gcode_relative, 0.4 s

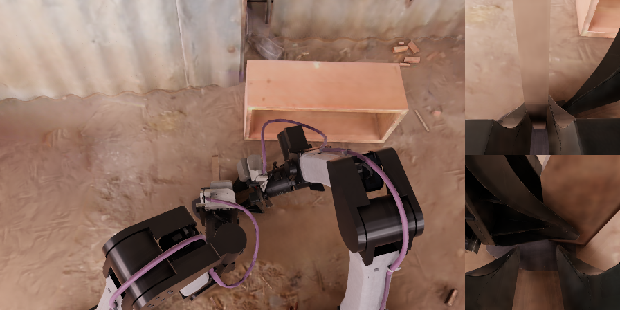R 286 0 20, -21 94 -28, 98 21 0, 39. L 310 30 36, 99 6 -14, 6 -100 2, 13. Camera -1 6 864, 43 -1 -90, 0 -100 1

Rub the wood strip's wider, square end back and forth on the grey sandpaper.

T1 G91 G1 X0.0 Y0.0 Z0.0 A0.0 B0.0 C0.0 S38.7
T2 G91 G1 X-13.6 Y-0.7 Z0.6 A-0.4 B-0.1 C0.2 S0.0
